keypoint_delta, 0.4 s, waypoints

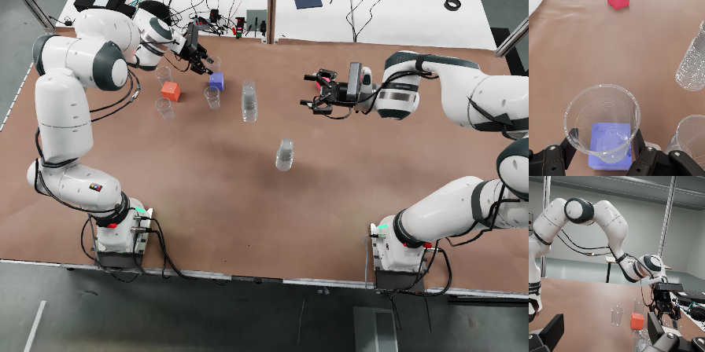R 130 752 628, -98 4 18, 17 -14 97, 89. L -229 1005 959, 68 73 2, 1 2 -100, 62. Camera 1124, 1 92 39, 100 -1 0

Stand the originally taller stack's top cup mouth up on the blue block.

R500500500499501496501500505 L499511497508496502506491511
